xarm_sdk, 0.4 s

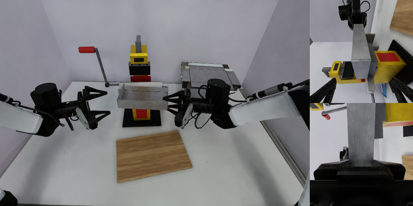R 362 -38 195, 17 98 -8, -8 -7 -99, 40. L 354 194 194, 35 -93 -7, -5 5 -100, 94. Camera -85 3 589, 75 0 -66, 1 -100 1
right.set_servo_cartesian([362.4, -37.5, 195.4, -94.7, 3.7, -10.3])
right.set_gripper_position(360)
left.set_servo_cartesian([353.9, 193.7, 194.4, -94.0, -1.8, -159.3])
left.set_gripper_position(840)

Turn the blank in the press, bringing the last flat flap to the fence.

right.set_servo_cartesian([358.0, -28.7, 202.1, -92.5, 1.0, -5.0])
right.set_gripper_position(323)
left.set_servo_cartesian([377.0, 154.0, 188.8, -94.6, -3.3, -157.6])
left.set_gripper_position(845)
